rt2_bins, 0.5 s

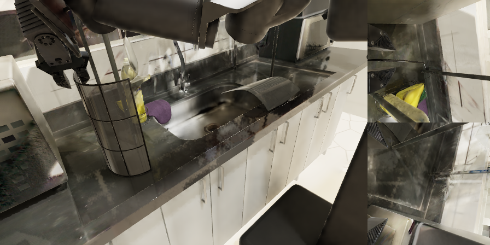R 264 -452 278, 75 30 -60, 38 -93 1, 103. L 350 713 286, 72 -14 -68, -20 -98 -1, 28. Camera -272 788 462, 71 -47 -53, -60 -80 -10

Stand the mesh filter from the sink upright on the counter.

0 128 128 128 128 128 128 0 103 130 163 126 129 128 144
